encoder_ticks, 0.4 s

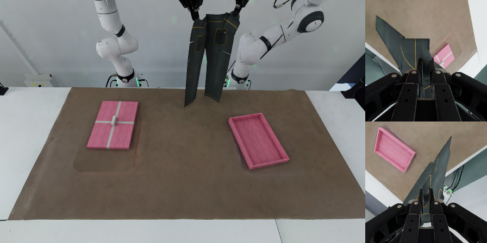R joints 23 -10 23 -77 13 85 96, 289 21 554, 10 33 -94, -69 -66 -30, 11. L joints -100 -55 16 -110 34 83 -127, 261 190 554, 39 -34 -86, 71 -48 51, 12. Camera 1056 -56 894, -58 4 -81, 2 100 3
2307,1929,2314,1174,2201,3015,3142,11,912,1418,2234,795,2437,2995,608,12

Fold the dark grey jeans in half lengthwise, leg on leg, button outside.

2315,1945,2323,1175,2226,3056,3045,0,891,1358,2244,780,2433,2986,713,0
